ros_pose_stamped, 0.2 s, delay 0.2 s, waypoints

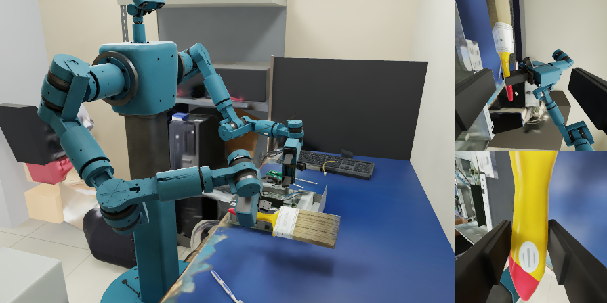R 504 -220 115, -1 57 -82, 6 -82 -57, 32. L 566 -57 195, 6 -100 -4, 0 -4 100, 72. Camera 753 -1146 671, -32 88 -34, 94 34 0
right_pose: {position: {x: 0.5039, y: -0.2204, z: 0.1150}, orientation: {x: -0.955, y: -0.029, z: -0.003, w: 0.297}}
right_gripper: {position: 0.0316}
left_pose: {position: {x: 0.5660, y: -0.0566, z: 0.1951}, orientation: {x: 0.722, y: 0.020, z: 0.023, w: 0.691}}
left_gripper: {position: 0.0720}

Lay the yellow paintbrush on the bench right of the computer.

right_pose: {position: {x: 0.4816, y: -0.3349, z: 0.0550}, orientation: {x: -0.994, y: 0.096, z: -0.004, w: 0.060}}
right_gripper: {position: 0.0000}
left_pose: {position: {x: 0.5653, y: -0.0559, z: 0.1957}, orientation: {x: 0.722, y: 0.021, z: 0.020, w: 0.691}}
